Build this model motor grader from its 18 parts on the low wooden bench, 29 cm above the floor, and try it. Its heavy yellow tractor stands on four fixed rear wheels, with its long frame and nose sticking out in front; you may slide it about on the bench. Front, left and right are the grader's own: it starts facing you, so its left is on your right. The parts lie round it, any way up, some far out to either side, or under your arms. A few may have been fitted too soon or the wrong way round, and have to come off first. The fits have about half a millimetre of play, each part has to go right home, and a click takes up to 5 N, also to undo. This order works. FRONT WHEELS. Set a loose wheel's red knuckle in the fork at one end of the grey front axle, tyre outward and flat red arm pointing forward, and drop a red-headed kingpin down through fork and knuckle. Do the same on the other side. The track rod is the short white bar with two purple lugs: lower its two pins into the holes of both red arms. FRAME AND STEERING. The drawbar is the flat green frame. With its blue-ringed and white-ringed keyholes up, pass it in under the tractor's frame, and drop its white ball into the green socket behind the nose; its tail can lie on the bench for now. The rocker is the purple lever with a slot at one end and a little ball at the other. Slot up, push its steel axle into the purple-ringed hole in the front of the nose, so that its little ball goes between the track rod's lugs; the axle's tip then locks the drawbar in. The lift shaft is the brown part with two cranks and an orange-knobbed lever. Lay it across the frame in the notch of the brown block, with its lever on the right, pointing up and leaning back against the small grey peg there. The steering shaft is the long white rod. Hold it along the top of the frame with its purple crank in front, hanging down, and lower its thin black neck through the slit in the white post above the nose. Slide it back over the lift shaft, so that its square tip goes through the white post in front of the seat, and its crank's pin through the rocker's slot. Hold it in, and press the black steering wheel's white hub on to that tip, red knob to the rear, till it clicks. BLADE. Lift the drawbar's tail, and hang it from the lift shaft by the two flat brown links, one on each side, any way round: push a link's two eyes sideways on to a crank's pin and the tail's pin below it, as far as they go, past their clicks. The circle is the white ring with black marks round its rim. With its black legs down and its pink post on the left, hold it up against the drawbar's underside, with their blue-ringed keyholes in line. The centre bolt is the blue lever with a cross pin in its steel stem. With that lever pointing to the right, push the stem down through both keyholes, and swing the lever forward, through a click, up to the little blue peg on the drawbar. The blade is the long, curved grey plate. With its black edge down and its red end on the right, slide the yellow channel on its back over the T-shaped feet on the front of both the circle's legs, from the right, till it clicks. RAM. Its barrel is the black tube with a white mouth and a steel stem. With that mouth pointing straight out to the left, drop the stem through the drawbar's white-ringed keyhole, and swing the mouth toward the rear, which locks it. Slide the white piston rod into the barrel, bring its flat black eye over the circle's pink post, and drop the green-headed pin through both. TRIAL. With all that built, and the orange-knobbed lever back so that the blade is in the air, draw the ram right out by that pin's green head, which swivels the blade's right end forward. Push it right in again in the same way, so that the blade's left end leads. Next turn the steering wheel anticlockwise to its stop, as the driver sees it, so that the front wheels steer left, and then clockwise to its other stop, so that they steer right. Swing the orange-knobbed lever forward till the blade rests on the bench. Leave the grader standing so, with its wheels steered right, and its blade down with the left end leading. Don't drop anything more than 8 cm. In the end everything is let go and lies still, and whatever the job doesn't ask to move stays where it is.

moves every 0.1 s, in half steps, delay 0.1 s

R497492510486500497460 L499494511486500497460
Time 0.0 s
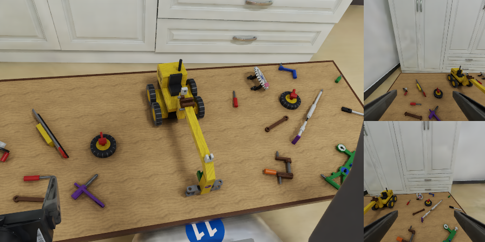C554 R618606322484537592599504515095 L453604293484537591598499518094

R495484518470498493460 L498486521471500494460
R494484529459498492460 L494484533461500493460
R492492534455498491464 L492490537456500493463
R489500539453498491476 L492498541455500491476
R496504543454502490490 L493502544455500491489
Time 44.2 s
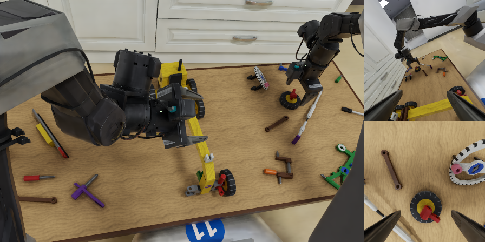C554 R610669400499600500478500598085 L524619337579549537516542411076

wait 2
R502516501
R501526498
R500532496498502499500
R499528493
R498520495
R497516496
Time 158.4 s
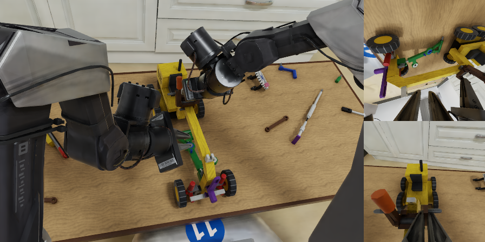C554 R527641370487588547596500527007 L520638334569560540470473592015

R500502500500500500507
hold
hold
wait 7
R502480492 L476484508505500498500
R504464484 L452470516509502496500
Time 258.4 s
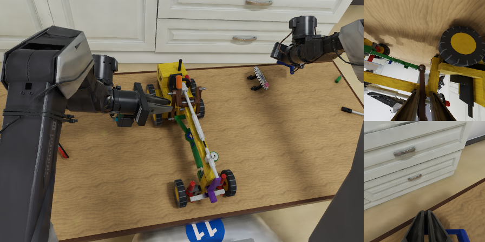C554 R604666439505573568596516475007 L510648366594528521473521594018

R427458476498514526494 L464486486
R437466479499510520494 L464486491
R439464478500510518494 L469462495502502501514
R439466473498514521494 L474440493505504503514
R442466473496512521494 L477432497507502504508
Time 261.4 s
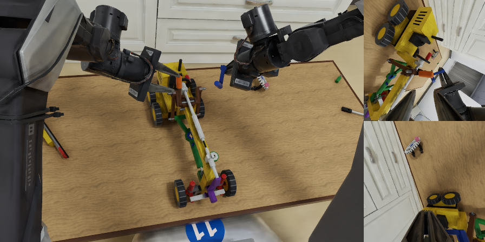C554 R545635386473581553484551415007 L512626365584550520529427562031

R482486470495506509494 L512492495509508505500
R486490475496504507494 L511494492507508504500
R490490477495506509494 L511496492507508504500
R490490475495506509494 L511496492507506504500
R490492479496506507494 L510496494505506503500
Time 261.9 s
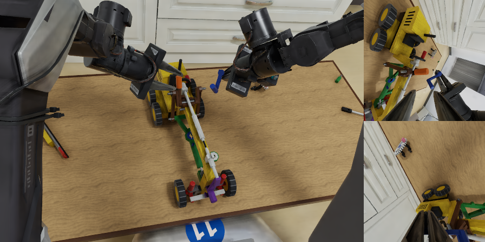C554 R542633379471581551473544414007 L513625364583552520536423552031

R489492481497504505494 L510496494505506503500
R491492482497504505494 L510498494505506503500
R491492482496504507494 L510496494505506503500
R493494483497504505494 L508496493504506502500
R495494488 L508498493
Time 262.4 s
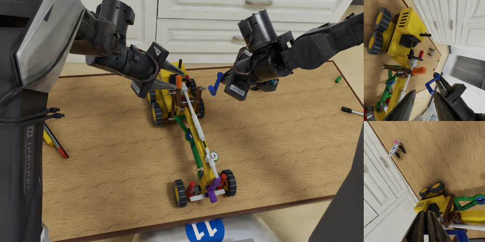C554 R541632376470581550467541415007 L513624364582553521540421546031

R495496493 L507500495
R497496496 L507500495
R496498498 L505500494
R496498498 L505502496
R496498498 L504502497
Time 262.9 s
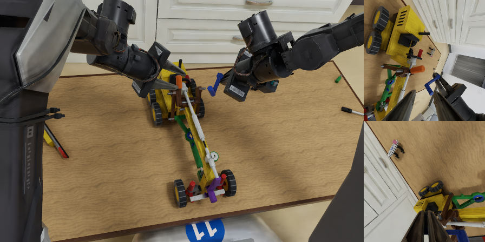C554 R540632375469581550466540415007 L514624364582553520541420545031

hold
hold
R495496479495508509493 L504496497512508506500
R491492457489518517493 L507490495525516513500
R491492464492510512493 L512482495529520513500
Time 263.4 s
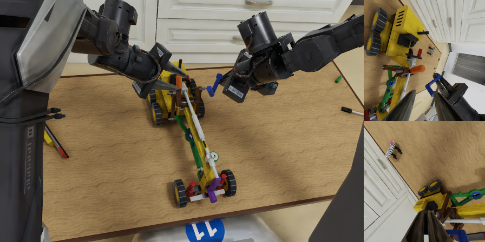C554 R540632372469581549460536416008 L514624363581555519545420539031

R492490485 L513476497532522512500
R496494498 L511478497531522514500
L509478496529520513500
L509478496529522513500
L509478496529522513500
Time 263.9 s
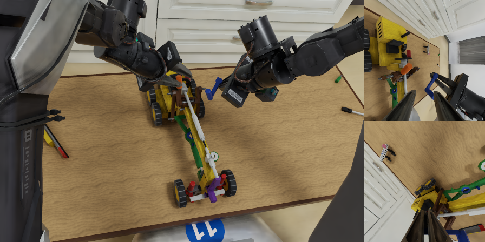C554 R539631369467581548457533416008 L516621362578560519560420507031

L509478496529522513500
L510478494529522513500
L508476493529522513500
L508476493529524513500
L507476495528524515500
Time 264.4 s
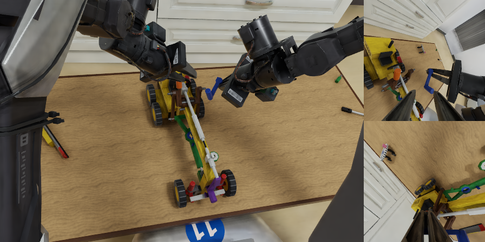C554 R539630369467581548457533416008 L518617361574564519567429478031

L507476495528524515500
L506476492528524512500
L506478492528524512500
L504478493527524514500
L504476493527524514500
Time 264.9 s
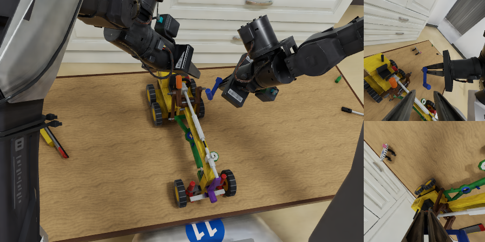C554 R539630369467581548457533416008 L519613359570569520567447447031

L504474493528524512500
L505476491528526512500
L503476490527526514500
L502476492525526513500
L502476492525526513500
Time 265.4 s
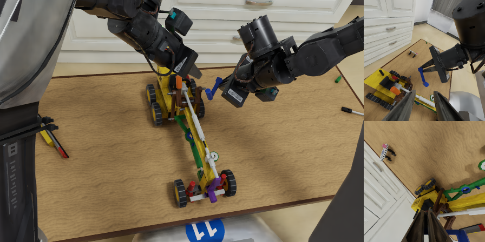C554 R539630369467581548457533416008 L519609357565573521555473421031

L502476492527526514500
L503480490525526513500
L503482490525526513500
L504504493524526515500
L506522492521526515500
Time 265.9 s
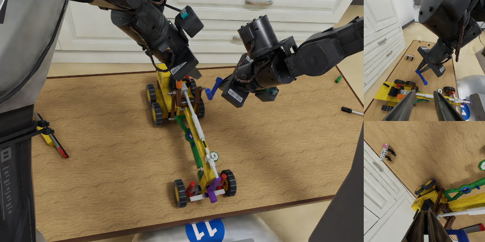C554 R539630369467581548457533416008 L519605355560576522536498407031

L513538496512516508500
L516544499502506501500
L513544500
L511538501
L508528502
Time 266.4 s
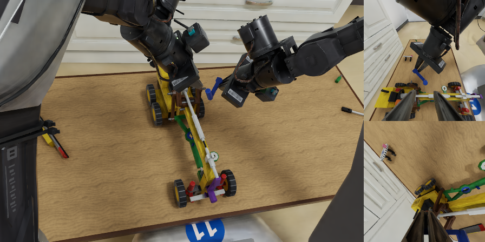C554 R539630369467581548457533416008 L521611355559577523528508404031

L508524502
L506522501
L506520501
L507520499
L506520501
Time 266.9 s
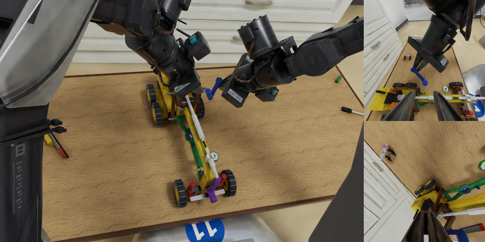C554 R539630369467581548457533416008 L523616356559577523528507404031

L504514500
L503508499
L503504499
hold
hold
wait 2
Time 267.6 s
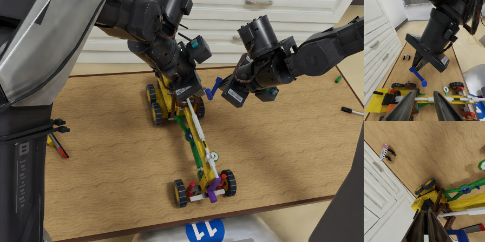C554 R539630369467581548457533416008 L524618356559578523527507404031

hold
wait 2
L506510505
L512518511502500501500
L515522510
L514518507502502501500
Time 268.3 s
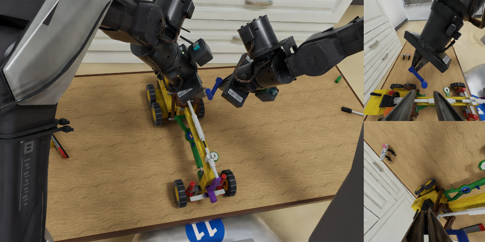C554 R539630369467581548457533416008 L525621356559578523527507404031

L508510506
L508506506
L510506507
L510510507
L510510507
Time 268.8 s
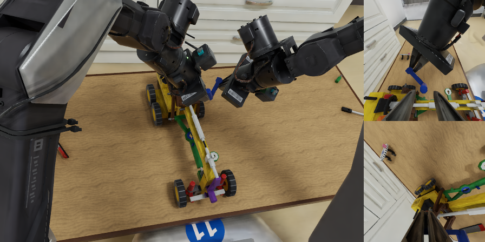C554 R539630369467581548457533416008 L527624357559578522526508404031

L506508505
L504504505
L502500505500498500469
L500498504500498500469
L501498503500500500481
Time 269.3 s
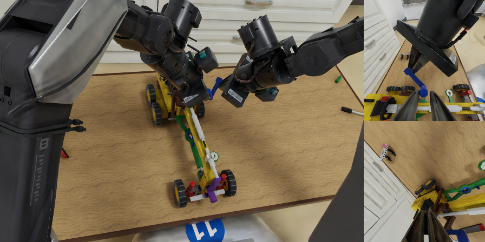C554 R539630369467581548457533416008 L528625358559578522526508404015

L501496503500500500490
L501496503500500500490
L501496503500500500490
hold
hold
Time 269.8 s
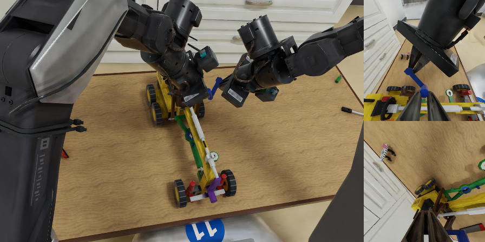C554 R539630369467581549456533416008 L528625358558578522526507404011

hold
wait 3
R500500500500500500514
R500500500500500500512
R500500500500500500509
hold
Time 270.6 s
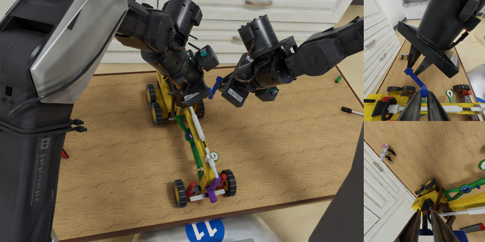C554 R539630369467581549456533416018 L529625358558578522526508404011

R505490494
R509482487
R515464479
R517452475
R511462483
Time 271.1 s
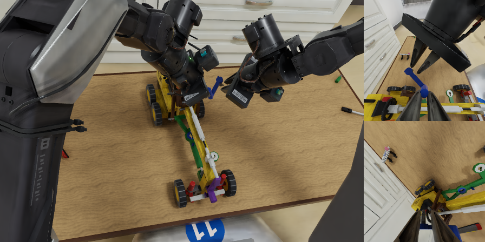C554 R541627366467581548457533416018 L529625358558578522526508404011

R503476495
R503492499
R503500499
hold
hold
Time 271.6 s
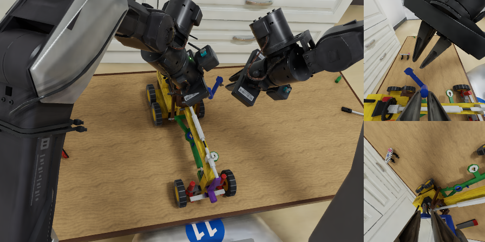C554 R542624365466581548457533416018 L529625358558578522526508404011

hold
R509492500502492496515 L488480492502506505490
R518484500505484494515 L478460486502514510490
R518508523508476493508 L465462480502522514490
R516536544513472493500 L459476479503526515490
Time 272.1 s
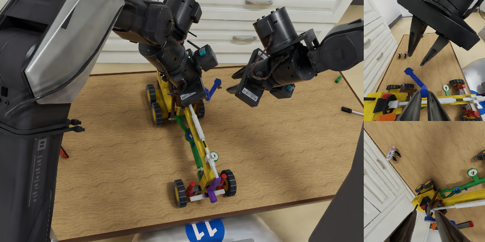C554 R543622364464581547466536413032 L526622355556581517519508402011

R516544544508484493500 L464494482500518513490
R523554543507484490500 L461500480498518513490
R522556549514474489500 L457504474497526514490
R524548541511484492500 L465502480496520512490
R531552541510486489500 L463502481497520510490
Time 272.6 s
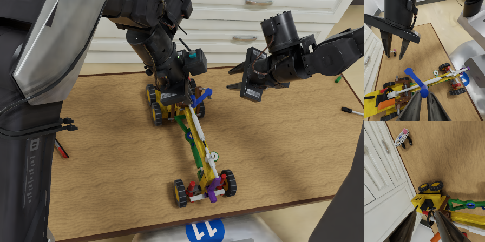C554 R545630374458577548488547413032 L518621349549587505496508400011

R532554548514476489500 L458506472496528512490
R529542540511486492500 L464506477495518509490
R539548538512488490500 L467510481497520510490
R541550543519476489500 L461518475497530514490
R535538533513486493500 L471514483496520512490
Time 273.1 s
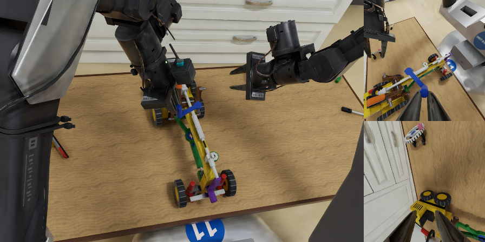C554 R549639382453573549507559419032 L510623343541591494473506404011

R546544533512490490500 L473528491499520511490
R546542537519478489500 L468546493502530514490
R550542539520480488500 L477566502504526518490
R554544535517486489500 L489578512506518519490
R547538526516486490500 L500580518510516516490
